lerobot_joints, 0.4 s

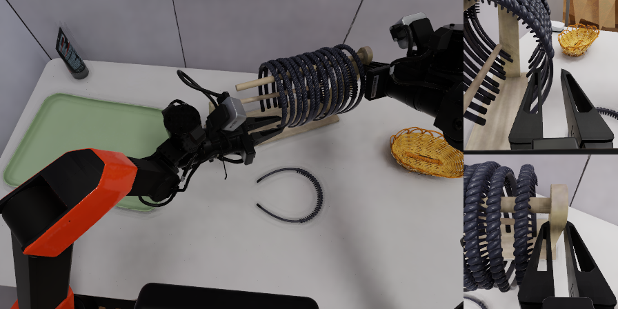R joints 8 109 -95 15 15 -8, 501 -218 215, 78 36 -51, 42 -91 0, 11. L joints -38 120 -58 -64 -29 4, 381 -56 169, 41 -91 -2, -91 -41 -3, 17. Camera 67 -3 657, 44 5 -89, 11 -99 0
{"right_j1.pos": 7.7, "right_j2.pos": 109.4, "right_j3.pos": -94.8, "right_j4.pos": 14.7, "right_j5.pos": 14.5, "right_j6.pos": -8.0, "right_grip.pos": 12, "left_j1.pos": -38.3, "left_j2.pos": 119.9, "left_j3.pos": -58.2, "left_j4.pos": -63.6, "left_j5.pos": -28.8, "left_j6.pos": 3.5, "left_grip.pos": 18}

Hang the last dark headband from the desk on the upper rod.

{"right_j1.pos": 7.7, "right_j2.pos": 109.4, "right_j3.pos": -94.8, "right_j4.pos": 14.7, "right_j5.pos": 14.5, "right_j6.pos": -8.0, "right_grip.pos": 0, "left_j1.pos": -44.5, "left_j2.pos": 112.6, "left_j3.pos": -57.1, "left_j4.pos": -40.5, "left_j5.pos": -19.5, "left_j6.pos": 6.3, "left_grip.pos": 18}
